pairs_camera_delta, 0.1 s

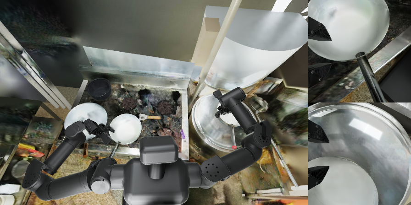R 510 92 1207, 15 40 91, 91 -41 3, 47. L -316 229 1140, 20 37 91, -67 73 -15, 47. Camera 1232, 3 -52 -85

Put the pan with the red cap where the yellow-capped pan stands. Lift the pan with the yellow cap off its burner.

R: position x=+6 y=+1 z=+1 rotation rx=-1.1 ry=+1.7 rz=+0.1 grip=-1 | L: position x=+2 y=+7 z=-1 rotation rx=+0.0 ry=+0.3 rz=+3.4 grip=-1
